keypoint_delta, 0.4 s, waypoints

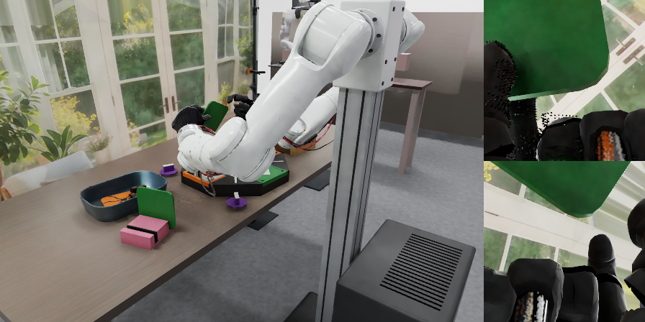R -33 298 1268, -64 -49 -60, 63 12 -77, 22, tips -6 -139 193, 4 -155 186, 0 -131 118, 8 -123 102, 20 -127 101. L -120 315 1194, 68 -6 73, -73 -16 67, 4, tips -17 153 185, -6 151 173, -19 132 96, -3 134 89, 8 132 78. Camera 550, 0 38 92, 100 0 0

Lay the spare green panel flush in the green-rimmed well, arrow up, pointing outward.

R592497529457584518457564507t501500500i500501500r500500500l500500500 L530482533460588515455591524t500500500m500500500
